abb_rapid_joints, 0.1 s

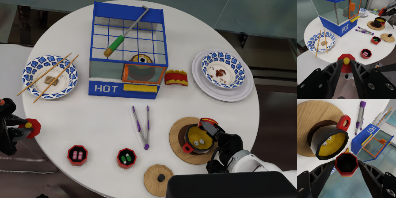R joints -59 -4 0 -128 -67 40 7, 357 -237 103, 84 29 -45, 13 70 70, 55. L joints 39 4 -10 -110 -57 13 -28, 367 277 125, 41 -56 -72, -81 -59 -1, 16. Camera 5 141 856, 50 -23 -83, -13 -97 19
T_ROB_R: MoveAbsJ [-58.6,-4.4,0.0,-128.1,-66.6,39.7,6.8], vmax, fine, tool0;
T_ROB_R: g_MoveTo 55.5;
T_ROB_L: MoveAbsJ [39.0,4.3,-10.2,-110.0,-57.3,12.6,-28.1], vmax, fine, tool0;
T_ROB_L: g_MoveTo 15.8;

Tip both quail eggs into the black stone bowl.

T_ROB_R: MoveAbsJ [-55.3,-0.7,3.2,-130.4,-56.5,30.5,7.3], vmax, fine, tool0;
T_ROB_R: g_MoveTo 15.4;
T_ROB_L: g_MoveTo 0.0;
